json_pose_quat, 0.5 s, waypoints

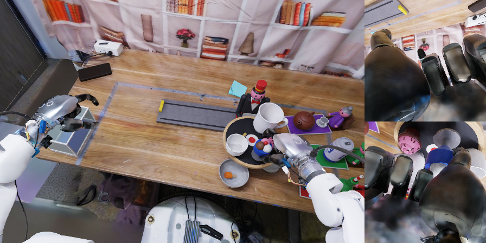R 407 -186 202, 25 53 -81, -97 10 -23, 56, tips 39 -135 242, 39 -205 241, 36 -145 142, 59 -145 137, 72 -151 118. L 403 383 271, 38 -40 -83, 91 31 27, 58, tips -50 140 227, -49 210 224, -21 160 127, 2 159 126, 18 171 111. Camera 30 28 884, 54 9 -84, 16 -99 0
{"right": {"position": [0.407, -0.186, 0.202], "rotation": [0.290, -0.660, 0.684, 0.111], "gripper": 0.056, "thumb": [0.039, -0.135, 0.242], "index": [0.039, -0.205, 0.241], "middle": [0.036, -0.145, 0.142], "ring": [0.059, -0.145, 0.137], "little": [0.072, -0.151, 0.118]}, "left": {"position": [0.403, 0.383, 0.271], "rotation": [0.284, 0.584, 0.759, -0.044], "gripper": 0.058, "thumb": [-0.050, 0.140, 0.227], "index": [-0.049, 0.210, 0.224], "middle": [-0.021, 0.160, 0.127], "ring": [0.002, 0.159, 0.126], "little": [0.018, 0.171, 0.111]}}

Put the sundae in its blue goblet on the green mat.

{"right": {"position": [0.451, -0.281, 0.257], "rotation": [0.310, -0.564, 0.763, 0.061], "gripper": 0.012}, "left": {"position": [0.404, 0.384, 0.271], "gripper": 0.060}}
